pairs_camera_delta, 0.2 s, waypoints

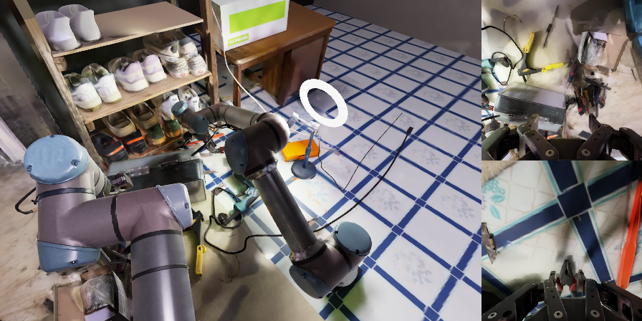R -135 -64 1348, 44 54 72, -24 -70 67, 42. L -349 99 660, -25 33 91, -85 38 -37, 87. Camera 961, 0 -69 -72

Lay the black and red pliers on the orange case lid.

R: position x=+8 y=+9 z=+12 rotation rx=-0.2 ry=+0.1 rz=-0.1 grip=-1 | L: grip=+1
